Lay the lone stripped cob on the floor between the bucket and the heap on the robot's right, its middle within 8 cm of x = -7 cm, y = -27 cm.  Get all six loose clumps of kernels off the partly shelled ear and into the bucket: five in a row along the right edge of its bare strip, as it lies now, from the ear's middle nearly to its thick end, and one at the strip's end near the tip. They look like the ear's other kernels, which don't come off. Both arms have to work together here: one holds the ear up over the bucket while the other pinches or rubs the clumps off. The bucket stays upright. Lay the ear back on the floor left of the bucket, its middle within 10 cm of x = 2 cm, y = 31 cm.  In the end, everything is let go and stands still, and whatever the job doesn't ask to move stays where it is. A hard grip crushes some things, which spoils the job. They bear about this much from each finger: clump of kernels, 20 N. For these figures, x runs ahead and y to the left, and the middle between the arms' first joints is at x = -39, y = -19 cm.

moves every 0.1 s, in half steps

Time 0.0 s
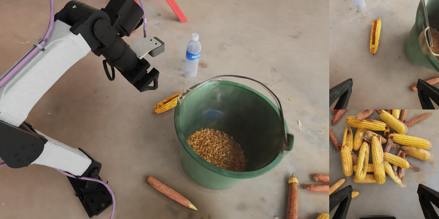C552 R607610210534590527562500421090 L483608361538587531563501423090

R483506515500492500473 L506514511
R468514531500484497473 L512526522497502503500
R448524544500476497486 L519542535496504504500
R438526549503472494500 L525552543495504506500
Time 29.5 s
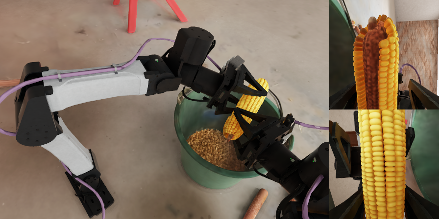C552 R536594317448504585500600495046 L551594326592521467518402487067

R501490499 L486502500
R500492497 L473498508
R500490497 L457494517503500506500
R498492496 L448492523506498508500
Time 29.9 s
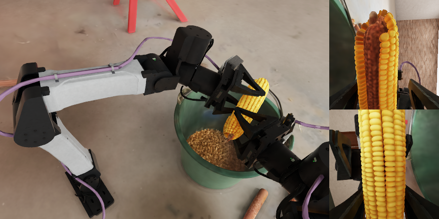C552 R536594317448503585500600496046 L548593326591521466518402487067

R497494497 L449492528509496511500
R497494497 L464496524507496510500
R497494497 L474498525512496514500
R497494497 L477504528513494518500
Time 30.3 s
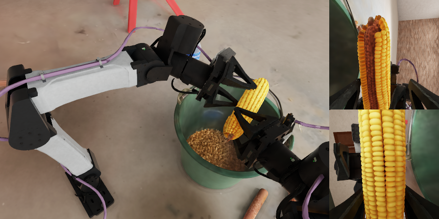C552 R536594317448503585500600496046 L544589328591525467520403483067

R497494497 L480506530513492521500
R500494497 L484522534512488525500
R499494499 L488540536508488527500
R499494499 L496548540507486528460
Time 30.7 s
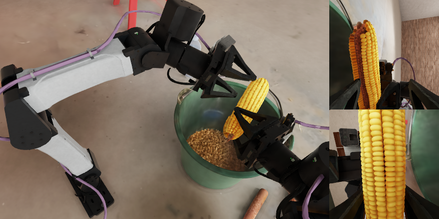C552 R536594317448503585500600496046 L542584329591530470523406477058

R499494499 L500548541508486529460
R501494499 L501542542508486527468
R501496499 L500540535506488522488
R499494499 L495542528503490520494
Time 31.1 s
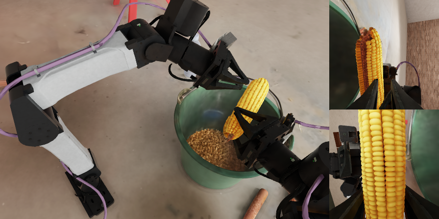C552 R536594317448503585500600496046 L542585332590536474529408474017

R499494499 L495542526501492517500
R499494499 L498538526499492516500
R499496499 L499534524500492514500
R499496499 L499532524502492513500
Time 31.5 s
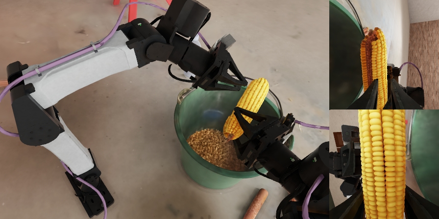C552 R536594317448503585500600496046 L542587332589539475533409474017

R499496499 L499528521500494511500
R501496499 L498518514499496507500
L499508507
hold
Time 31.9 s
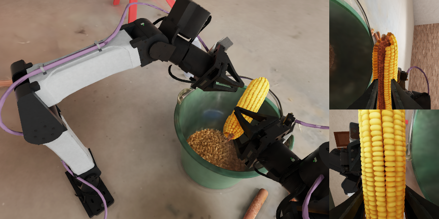C552 R536593317448503585500600497046 L542590335587543477537410476017

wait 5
L507500498
L513504498501504501500
L523508499500506503500
L528512496500506506500
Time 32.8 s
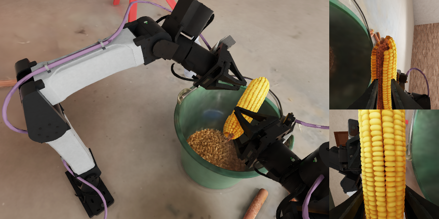C552 R536593317448503585500600497046 L544590336587543476537411475017

L524516492499508507500
L519508485499506504500
L516500477500506503500
L515492473
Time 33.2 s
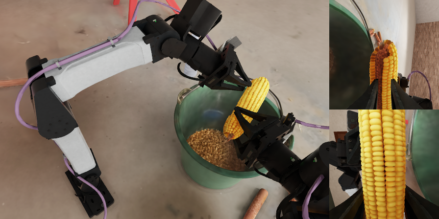C552 R536593317448503585500600497046 L547591336586544475538411474017

L516490477
L512498484
L509502484
L507504484
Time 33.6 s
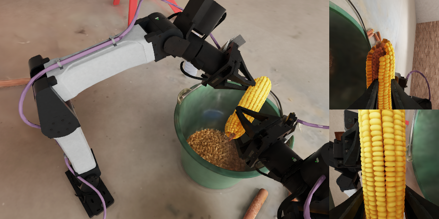C552 R537593317448502586500600498046 L548590335586545475538412473017

L505502486
L505502486
L505502486
L505502486
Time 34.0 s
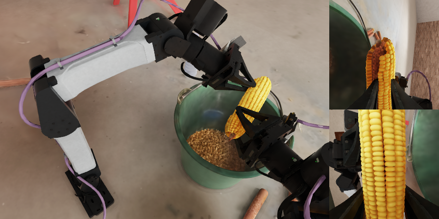C552 R537593317448502586500600498046 L548590334586545475539412473017

L504500490
L503500491
L503500491
L503500491
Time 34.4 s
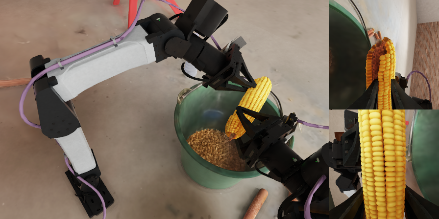C552 R537593317449503586500600497046 L549590334585546475540412474017

L501498493
L501498493
L501498493
L501498493
L500498494
L500498494
L500498494
L501498496
L501498496
L501498496
L500498497
L498498496
L500498497
L500498497
L500498497
L503496494
L507494493
L507494493
L504494493
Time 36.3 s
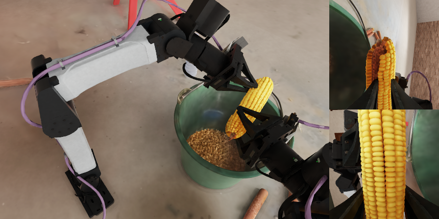C552 R538593317449503586500600497046 L549590334585545475539412474017

R496502499 L501496493
R496502499 L501496493
R496502499 L501496493
R496502499 L501496493
R496502499 L501496496
R496502499 L501496496
R496504499 L500496497
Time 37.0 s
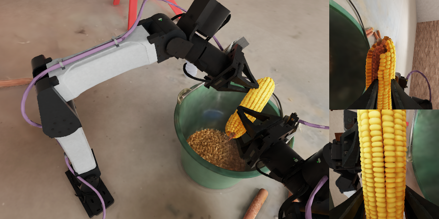C552 R538592317449502586500600497046 L550590333585545474539412474017

R497504500
R496506502
R496506502
R497506503
R499506501 L499500501500498500494
R499506501 L499500501500498500494
R499506501 L500500503500498500495
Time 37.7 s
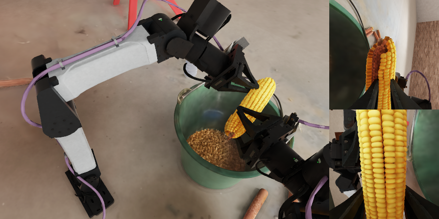C552 R537592316449502586500600498046 L550589333585545474539412475015

R499506501 L500500503500500500495
R499506501 L500500503500500500495
R499504501 L502500507500500500506
R499504501 L505500513
R499504501 L511500521
R499504501 L515502531
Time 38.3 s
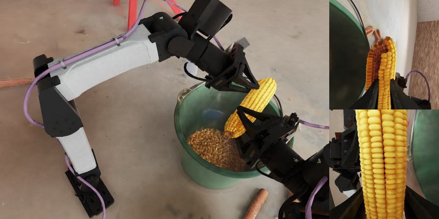C552 R538592316449502586500600497046 L550589333585546473540412475015

R499504501 L518502539
R496504502 L518502550
R494504500 L519502559506494497500
R493504499 L520504569508490497500
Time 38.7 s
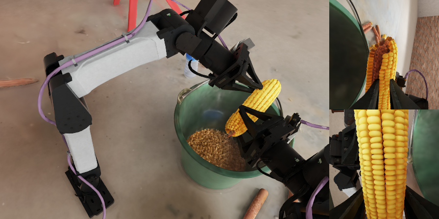C552 R539592317451502587500600497046 L552590333583545467539411477014

R490504499 L514498579511488497500
R489504498 L505494585513486495500
R489504498 L493486589514484494500
R490504499 L483482591517482494500
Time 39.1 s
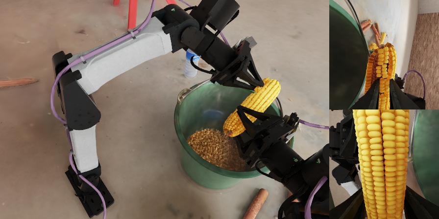C552 R536592316447502585500600498046 L553588336582545464539411477013

R497504500 L480486580517480494514
R520502505500508500490 L479498552513486498513
R548492513503520500490 L467516529509486503508
R556486514506524500490 L454520517509486505500
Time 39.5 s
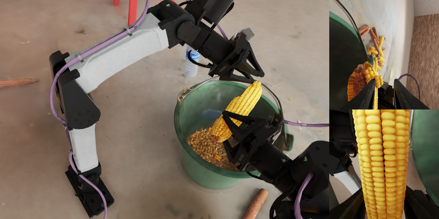C552 R531595315441504580500600495046 L551587338584543466536410475026

R548486513506522500490 L439516500509484505500
R531486510506516500490 L439508495510484501500
R516486507506510500490 L451510506510484501500
R504486501506506500490 L464514510509482503500
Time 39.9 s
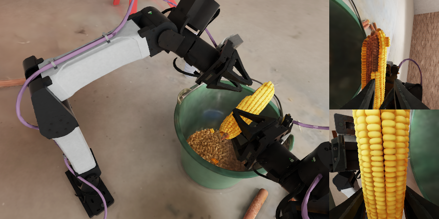C552 R536595317447504584500600495046 L543586331584541465534410474026

R501486499 L472522518509480505500
R500490497 L472530518506480508500
R498492496 L472524521507478507500
R498492496 L475520526507478507500
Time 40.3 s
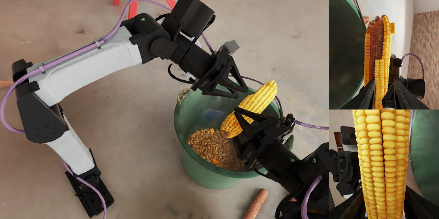C552 R537594317448503585500600497046 L540587327584542465534410474026

R496492496 L478518529507478507491
R498492496 L480520530507478507491
R498492496 L481524529507480507494
R498492496 L480526527507480507500
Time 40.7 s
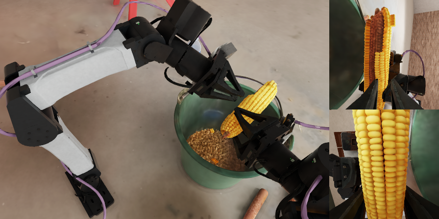C552 R537594317448503585500600497046 L539588324584542465534410474017

R497494497 L483522533507480507500
R498492496 L487520537507478507500
R498494496 L490520543507478507500
R500494497 L490520543507478507500
